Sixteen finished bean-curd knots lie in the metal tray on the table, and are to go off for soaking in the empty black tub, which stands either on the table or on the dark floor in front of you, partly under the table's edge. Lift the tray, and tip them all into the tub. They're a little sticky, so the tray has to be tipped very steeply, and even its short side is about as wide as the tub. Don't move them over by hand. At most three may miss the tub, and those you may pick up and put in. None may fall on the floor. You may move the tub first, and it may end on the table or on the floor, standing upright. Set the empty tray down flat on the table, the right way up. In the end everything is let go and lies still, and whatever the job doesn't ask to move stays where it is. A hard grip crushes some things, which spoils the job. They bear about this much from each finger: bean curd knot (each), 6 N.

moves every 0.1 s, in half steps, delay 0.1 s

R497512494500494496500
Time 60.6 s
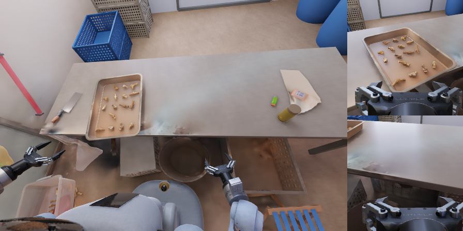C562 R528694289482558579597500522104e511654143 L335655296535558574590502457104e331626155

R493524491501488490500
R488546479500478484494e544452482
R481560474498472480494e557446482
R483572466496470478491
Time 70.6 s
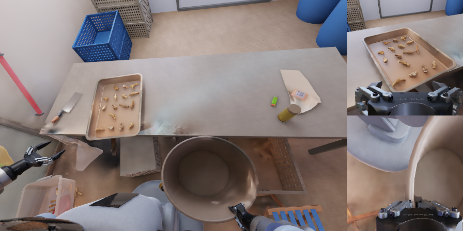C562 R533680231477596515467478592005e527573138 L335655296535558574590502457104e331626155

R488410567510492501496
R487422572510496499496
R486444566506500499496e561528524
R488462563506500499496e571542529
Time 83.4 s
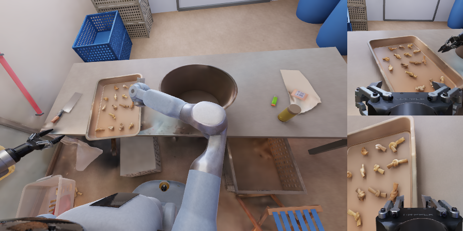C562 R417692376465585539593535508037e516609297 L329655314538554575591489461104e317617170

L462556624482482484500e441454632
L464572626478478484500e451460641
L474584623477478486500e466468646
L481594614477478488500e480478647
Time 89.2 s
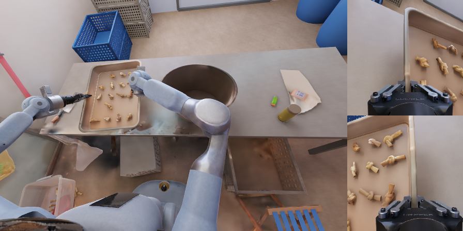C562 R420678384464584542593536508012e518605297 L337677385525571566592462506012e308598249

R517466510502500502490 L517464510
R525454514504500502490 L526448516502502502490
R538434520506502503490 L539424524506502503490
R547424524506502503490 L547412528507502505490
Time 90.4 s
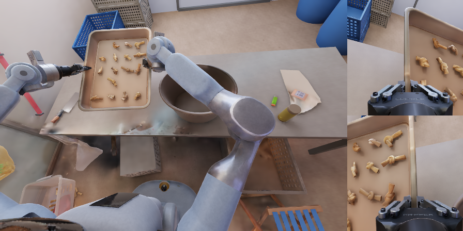C562 R448637396460574554590542509012e537591287 L365629399523564573595469498012e316582259

R564434518511502505490 L565412524511504507490
R560442518511502505490 L562422520511504507490
R541464512506502503490 L544448514507502505490
R527480507504502504490 L527470509504500504490
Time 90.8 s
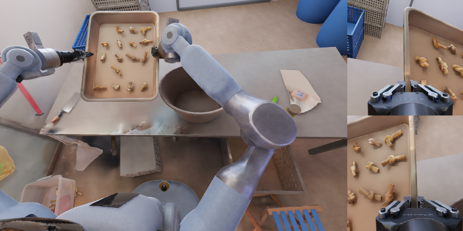C562 R460624399459569560589545510012e544589283 L378613404522559577596473493012e322573264

R519488506 L517482506e516474502
R517490504502500502490e509482489 L517482504504500502490e516472500
R517488506504500502490e509480489 L515480507504500504490
R519490506 L519482506504500504490
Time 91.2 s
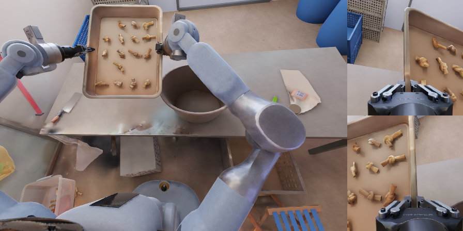C562 R464621400458567561588546511012e546588281 L382608405522558579596474492012e325569265

R521492508504500502490 L521484506504500504490
R521492508 L519482506504500504490
R521494506502500504490 L520482504504500504490
R521492508504500504490e509484487 L521482506504500504490e518476504
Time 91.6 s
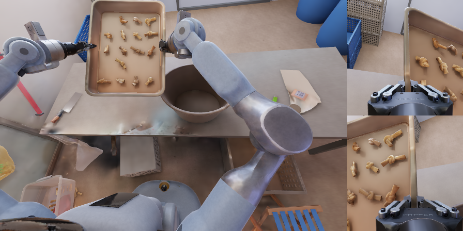C562 R469618402457564563588546513012e548586279 L387604406521556581597476491012e328566266

R521492508e509480487 L521482506504500504490e520474504
R521490508504500502490 L521482506504500504490
R521492510 L521484506504498504490
R523498510504500504490 L523488506505498506490
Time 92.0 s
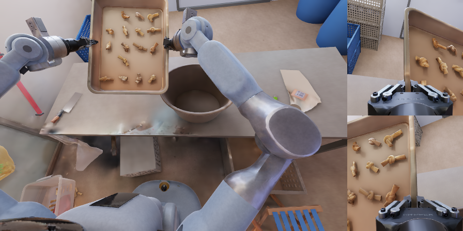C562 R473616404456561565587548514012e550584276 L391600408520553582597478491012e331563267

R523500512504500504490e509488487 L523488506505500506490
R523500510504500504490e507482487 L524486504505500506490
R525494512506500503490 L524486504506498503490
R525496512506500503490 L527484505506498503490
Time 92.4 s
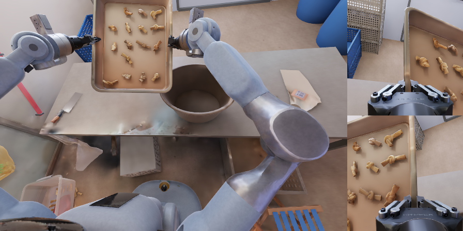C562 R477615406454558567586549517012e552583274 L396598409518551584598481491012e334561269

R523500512 L525486506504500504490
R521500512502500504490e501484494 L523488506504500504490
R523502514504500504490e503480490 L525488506507498505490
R525500514506500503490 L527488505507498505490
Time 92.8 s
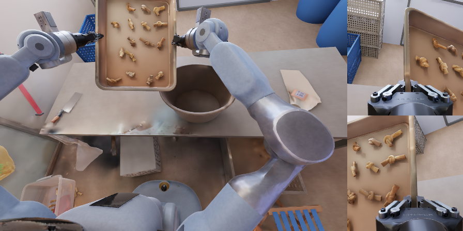C562 R482614408452554569584551519012e553582273 L401595410516548586598483491012e337559271

R527502513506500503490 L528492503507500505490
R525504514506498503490 L526492503507500505490
R525506514504498504490e501490494 L526496503505498506490
R525506514505500506490e499486494 L526494503505498506490
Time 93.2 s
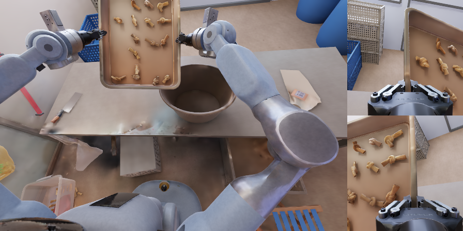C562 R487614411450550571583551523012e554582272 L407592411514544589599486491012e340558272

R525502514506502503490 L526492503506500503490
R525500514506500503490 L524492504506500503490
R527502513504500504490 L528494501507498505490
R527506513504500504490e500496498 L528494501507498505490
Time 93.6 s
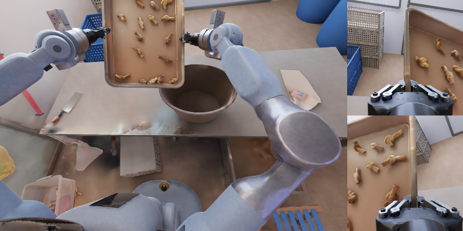C562 R492614413448545573581553525012e555581271 L412590411512541590599489491012e344556274

R525506512507500505490e500492496 L528496501507500505490
R525504512506500503490 L526494501507500505490
R525502512506500503490 L526494501507498505490
R527504513507500505490 L528494501507498505490
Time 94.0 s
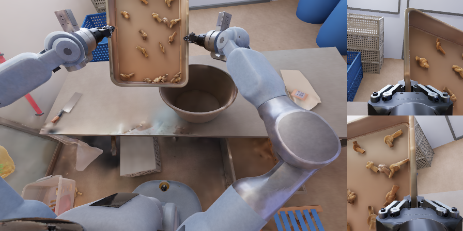C562 R497614415447541574580554528012e555581270 L418588412511537592599492492012e348555276

R525508512507500505490 L528496501507500505490
R525506512506500503490 L526496503507500505490
R525504510506500503490e498496500 L526496501507500505490
R525504510507500505490e498496500 L526494499507500505490
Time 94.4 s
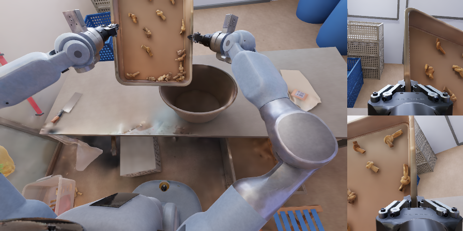C562 R502615417445535576578554531012e556583270 L424587412509532594600496492012e352554278

R523500510506502503490 L524492500507498505490
R523500510506502503490 L524492500507498505490
R525502508507500505490 L526494499507500505490e515504513
R523502508507500505490 L526494499507500505490e515506513
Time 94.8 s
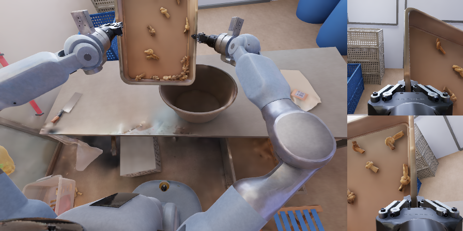C562 R506615419444531577577555533012e556583270 L428585412508529595600498492012e356553279

R523502508507500505490 L526494499507500505490
R525502508509500505490 L526492499509500505490
R523500506509502505490 L526490497509500505490
R522498502507502505490 L524492496507500505490
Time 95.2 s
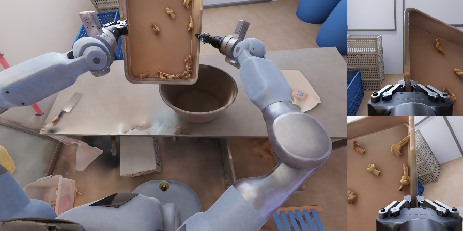C562 R511615420443524579575556537012e557586270 L435583411508523597600502492012e359553281

R520498500507502505490 L522490496507502505490
R520494502509502505490 L522486496509502505490
R520494502509502505490 L522486496509500507490
R522496500507502505490 L524488496509500507490
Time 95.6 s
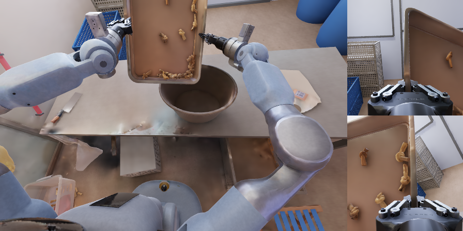C562 R515614420443519580574556538012e558588269 L439580411508519598599505490012e362552282

R522496500509502505490 L524488496509500505490
R518494502509502505490 L520488496507500505490
R516494498507502505490 L518488496507502505490
R518490496509502505490 L518484494509502505490e503508508
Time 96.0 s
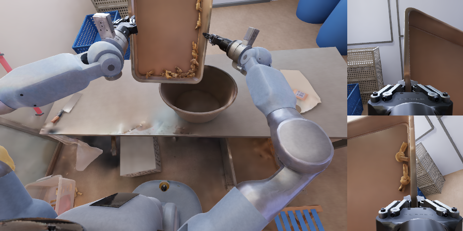C562 R520614420444514582572556540012e560590268 L445578409509515599599509490012e366551283

R520490494509504505490 L519484492509502505490e503508508
R520494494507504505490 L519490492509502505490
R518494494509504505490 L520488494509502505490
R520492494509502505490 L519486492509502505490
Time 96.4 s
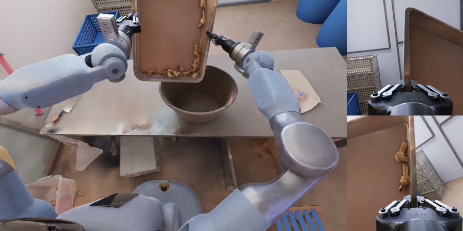C562 R524611419446507584572555542012e562592265 L450574408511508599599512488012e368552283

R518494494507502505490 L519486492509502507490
R516490494509502505490 L517484492509502507490
R515490492509504505490 L517486492509502505490e501510508
R517492490509504505490 L517486490509502505490e497514510
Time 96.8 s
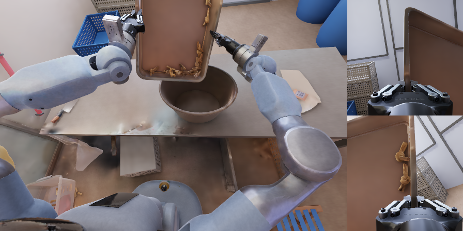C562 R528610417447500585571555544012e564593263 L455571406513503599598516487012e370551284

R517492488509504505490 L515490490507502505490
R515492488509504507490 L515488490509502505490
R517490488509504507490 L517486488509504505490
R517490488509504505490 L517486488509504505490
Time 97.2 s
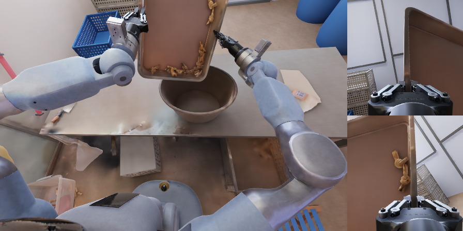C562 R531608415450495586571555545012e566595261 L459568404515498599597520485012e371552285

R517490488509504505490 L517484488509502505490
R517492488509504505490 L517486490509502505490e501512508
R517492486509506505490 L517486488511504505490e495516511
R515494487509506505490 L515490488508504503490
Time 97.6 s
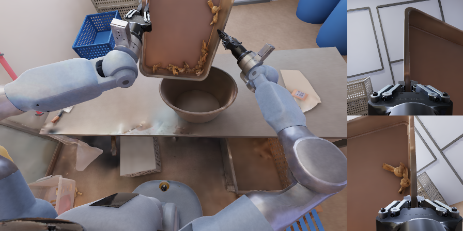C562 R536606412453487587571554546012e568596258 L465564401519492598596524483012e372552285

R515496485509504505490 L515490487509504505490
R517492484509504505490 L517488486511504505490
R517492484509506505490 L519486486511504505490
R515494485509506505490 L517488486511504505490e499510508
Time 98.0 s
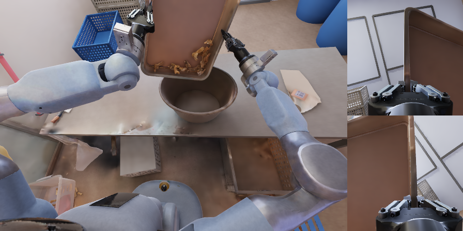C562 R539605409457480588571553546012e570598255 L469562398524487596594527481012e372553285

R515494487509504505490 L515488487509502505490e495514509
R515496485509504505490 L513492487508502503490
R515496485511506505490 L515492485510504503490
R514496483511506505490 L515492485511504505490
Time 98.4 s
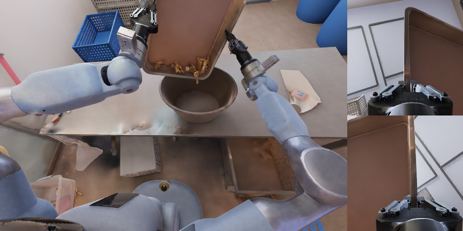C562 R543603406461473588571552547012e571600252 L473559394527481594593531480012e372554286

R514498483509504505490 L515494485509504505490
R516496482511504505490 L516490482511504505490e497512508
R516494482511506505490 L516490482511504505490e495516511
R515498485508506503490 L513496485508504503490
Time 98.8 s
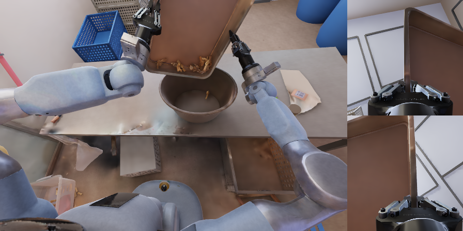C562 R546602403465466587572551548012e572601250 L477557391531476592591535478012e373554287

R512498483508504503490 L512496483510502503490
R512496483510504503490 L512494479510502503490
R512498483511504505490 L512496479510504503490
R512496483511504505490 L512494479510504503490e495512507
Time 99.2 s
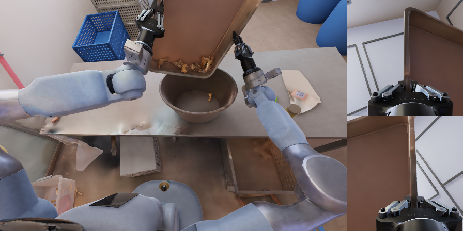C562 R550601399469459586572548549012e573603248 L481555386535470589590539478012e373555288

R512496483508504503490 L512494479510502503490e495516509
R512498483508504503490 L512496479508502503490
R512498483510504503490 L512494479510504503490
R510496483510504503490 L510494477510502503490
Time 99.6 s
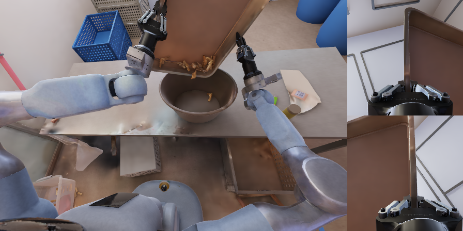C562 R552600396473452584573547550012e574605247 L484554382539464585588542478012e373557288

R508496483508502503490 L508494475510502503490
R508494483508502503490 L507494473510502503490e495514509
R508494483510502503490 L507494473510500503490e493518511
R508496483510502503490 L504498478508500501490
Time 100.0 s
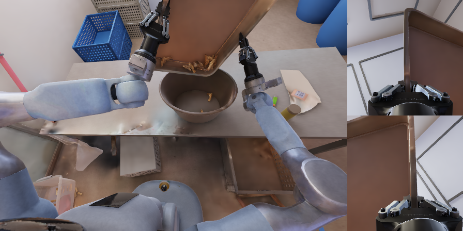C562 R554598392475446581573544552012e574606246 L487552376541459581587545479012e373557289

R508496483508504501490 L506498477508500501490
R508494483508504501490 L506496475510500501490
R508494483508502503490 L508496475510502503490
R507494485508500503490 L506496475510500503490e495514507
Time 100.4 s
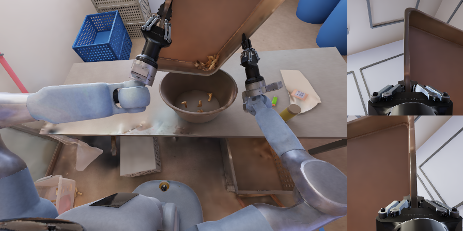C562 R556596388477441577574542553012e574608246 L489551371543454578586547481012e373558290

R505492485508500501490 L503496474510500501490e495518511
R503492486508500501490 L500498476508500499490
R503492486508500501490 L499496474508498501490
R503492486508500501490 L501496474508498501490
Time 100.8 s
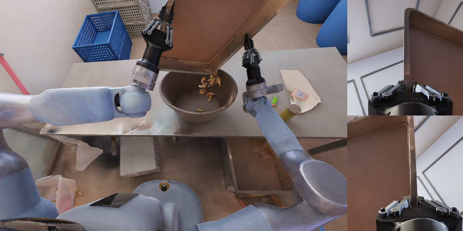C562 R557594385478436573573539556012e574609246 L490549365544449574586549483012e373560291

R505492485508502501490 L503496474508498501490e497516508
R505492485508502501490 L503498474508500501490e493522513
R503494488508500501490 L500500476508500501490
R503492488508500501490 L499498474508498501490
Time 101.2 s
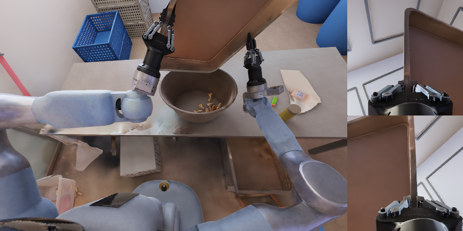C562 R558591382479431569573536558012e574610246 L491547360544445571585550486012e373561291

R501490490508500501490 L501496474508498501490
R503488490508500501490 L501496474508498501490e495522513
R501488490508500501490 L499496474508498501490e491530515
R501490488508500499490 L498498476508498499490
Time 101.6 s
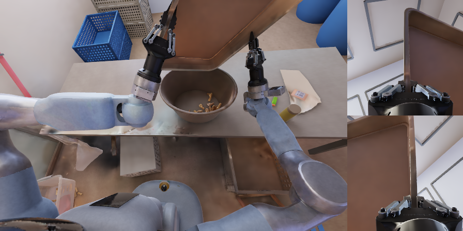C562 R559588379479427565573532560012e574611246 L492545354544441568585552490012e373563292

R501490490508500501490 L499498474508498499490
R501488490508500501490 L499496474508498501490
R499490490506498501490 L499496474508498501490e493530513
R501486490508498501490 L499494472510498501490e492540517
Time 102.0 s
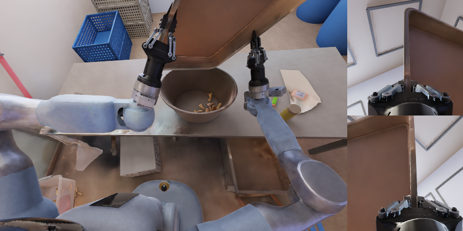C562 R559586377479423561573529562012e574611246 L492544349544438565585552493012e374564293

R499486490508500499490e498516502 L496496478508498499490
R497484492508500501490e496518502 L494494478508496499490
R499482490508498501490 L497492474508498501490e495526511
R499482490508498501490 L497492474510498501490e493536515
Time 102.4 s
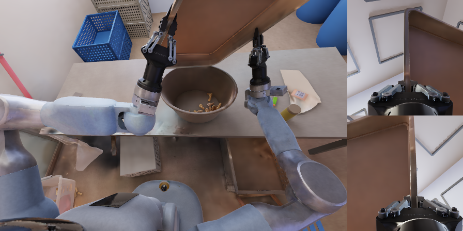C562 R559581374478419555572524565012e574614247 L493541342543433560585553497012e373569295

R497484492508498501490 L494496478508498499490
R497484492508500501490 L496494478508496499490
R497482492508500501490 L496492476508496499490e499530510
R499478490510500501490 L497492474510498501490e495538513
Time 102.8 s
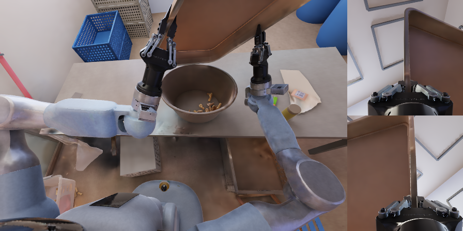C562 R559576371478416549572520567012e573614248 L493539337543429556585553502012e372572297

R497480492510498499490 L494494478508498499490
R497480494508498501490e495516507 L494492480508498499490
R500488498e496516502 L497496486e495530509
R498490498504500502490 L497496488506498499490e493538511
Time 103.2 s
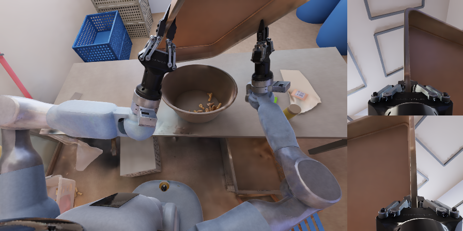C562 R559571369477413543571515569012e572615249 L493536332542425551585552506012e372576298

R496490498504500502490 L493498491504498500490
R496486498506500501490 L493494489506498499490
R496484496506500501490 L493494489506498499490e495526507
R498486498 L495496490e495534509
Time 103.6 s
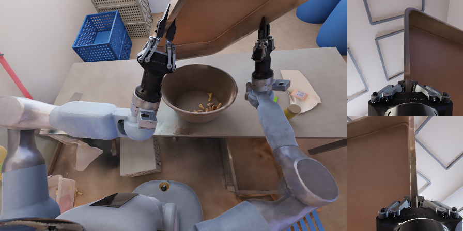C562 R558568368477411540571513569012e572616250 L493535329542424549585552508012e371580299

R496490500504498500490 L493498495504498500490
R496490500e495514509 L493498495
R498490500504500502490e495514507 L493498495504498500490
R500494498 L495498494e494524505
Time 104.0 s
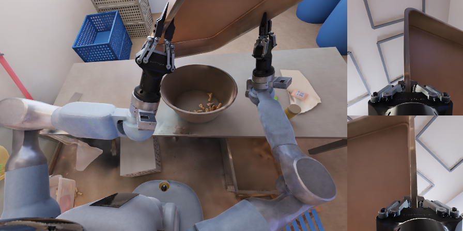C562 R558565368476410537571510570012e571617251 L492533328542422546585552510012e371584300

R498494500502500502490 L496498496504498500490e495528507
R496494500 L492500499
R496492500504500502490 L494498499504498500490
R496492500 L494498497
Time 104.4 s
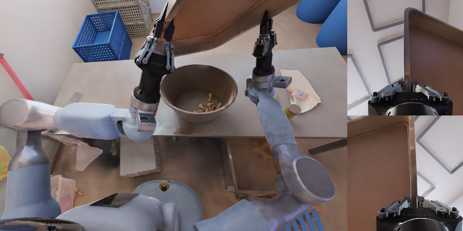C562 R557564367477409536571509570012e571618251 L492533326542421545585551511012e370586301

R498492500504500500490 L494498497504498500490e494514503
R498492500 L494498497e496518502
R496492500502498502490 L494498499502498500490
R496494500 L494498499
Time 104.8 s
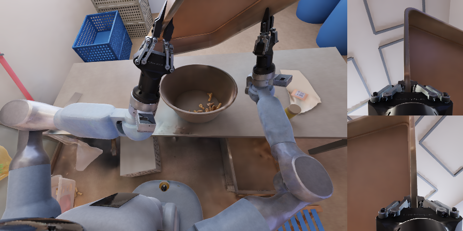C562 R557561366477408533571507570012e570618252 L492531325542420543585551512012e370588301

R496492500502500502490 L494498497504498500490
R498492500e495512507 L494498497
R498496502502500502490e495512507 L494500501
R500504504 L496504502e498514502
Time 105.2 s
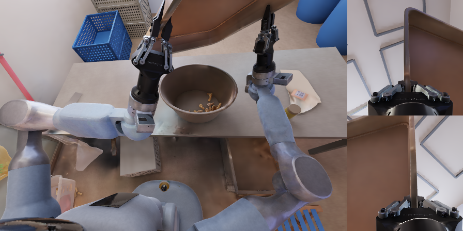C562 R557559366477408531571506570012e570618253 L491530324542419541585551513012e369588301

R498504504 L496504502e498514502
R498504504 L496504504
R498504504 L496504504
R500504504 L496504502
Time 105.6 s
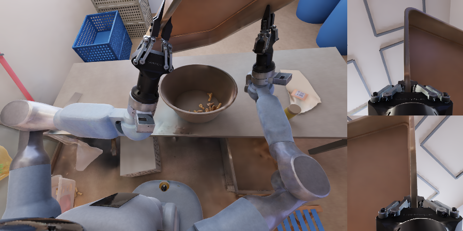C562 R557559366477408531571506570012e570619253 L491530324542419541585551513012e369589301

R500504502 L498502502
hold
hold
hold
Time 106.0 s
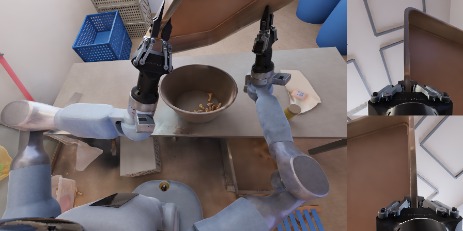C562 R556560366477408531571506570012e569619253 L491531324542419542585551513012e369589301

hold
R492504503496498496490 L488502505496500496490
R482508506489498495490 L477504512491498495490
R476508504487498493490 L471504511489498495490
R476506502489498493490 L471502509489498493490
R476506502489496493490 L471502509489498493490
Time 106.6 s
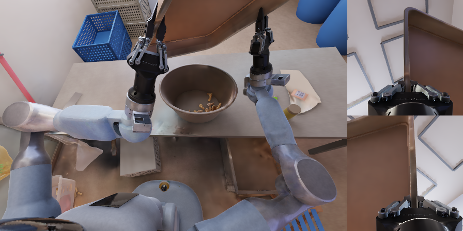C562 R553562368475410536570509571012e571617251 L487532326539421546586550512012e368591301

R476506502489496495490 L473502509489498493490
R476506500489498495490 L473502507489498495490
R476506500489498495490e510470483 L471504507489500495490
R478504498491498495490e510466483 L473504507489500495490
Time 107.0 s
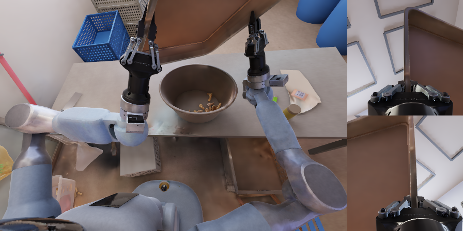C562 R548564369470415544569512571012e573614247 L481533329535424555588547509012e366595301

R478504500491498495490 L473504507489500493490
R478504500489500495490 L473504507491500493490
R478504500489500495490 L473504507491500495490
R478504498491498495490 L473502507491500495490
